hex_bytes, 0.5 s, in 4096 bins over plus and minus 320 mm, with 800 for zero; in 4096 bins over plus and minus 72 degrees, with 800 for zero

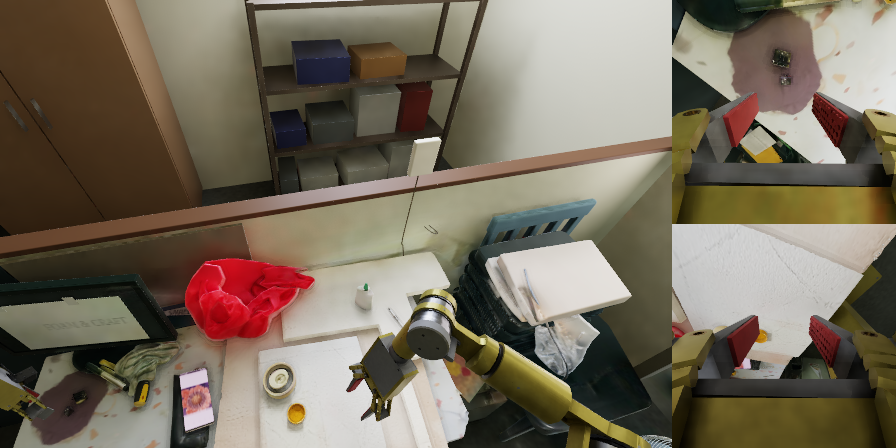R 67 812 222, -33 93 -17, 46 0 -89, 57. L -709 880 228, 0 100 -1, 85 0 -52, 60. Base. Camera 982, 1 72 70, 100 -2 0

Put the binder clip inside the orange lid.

8008008008008008004C181C7FE89B80580282D717800800800
